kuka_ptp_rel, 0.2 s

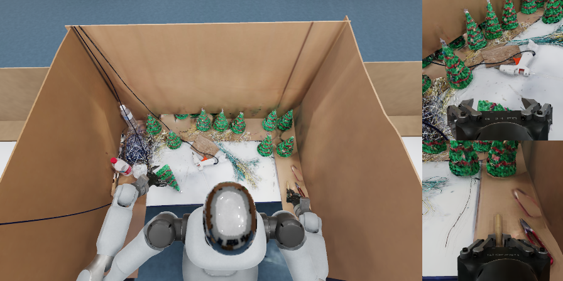R joints -126 68 60 123 28 -25 -14, 267 -408 17, 74 1 -68, 1 -100 -1, 13. L joints 130 -43 -77 -130 -28 27 39, 339 312 154, 62 -41 -66, -67 -72 -18, 92. Camera -93 37 1354, 46 1 -89, -1 -100 -2

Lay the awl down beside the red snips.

R: PTP_REL {A1 -0.49, A2 -0.90, A3 -0.28, A4 0.05, A5 1.07, A6 0.15, A7 1.04}
R: GRIP(31.6)
L: PTP_REL {A1 -0.25, A2 7.87, A3 -0.32, A4 2.43, A5 -0.12, A6 -1.36, A7 2.84}
L: GRIP(87.0)
